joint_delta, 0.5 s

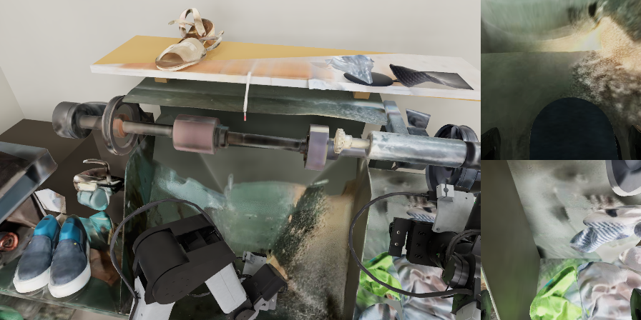R joints -18 51 64 -48 -16 -11, 273 -270 312, 83 2 -56, 2 -100 -1, 98. L joints -46 111 34 20 -31 -37, 302 44 -30, 69 3 -72, 2 -100 -2, 91. Camera -155 -6 776, 77 14 -62, 19 -98 1

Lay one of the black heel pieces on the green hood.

R500500500500500500501 L501510511514501504499
